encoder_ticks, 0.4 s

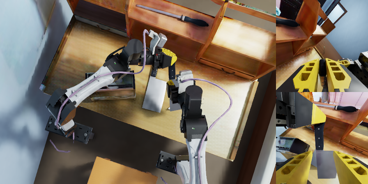R joints 21 66 73 -44 -8 -3, 307 -134 314, 68 41 -60, 48 -87 -5, 50. L joints -33 100 83 4 35 -39, 388 -86 333, 37 -91 -17, -60 -37 71, 15. Camera 12 -63 1507, 17 5 -98, 31 -95 0
2283,2797,2875,1545,1952,2019,50,1675,3186,2998,2097,2444,1609,15

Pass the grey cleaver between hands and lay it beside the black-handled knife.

2313,2816,2828,1617,1977,2039,50,1675,3186,2998,2097,2444,1609,0
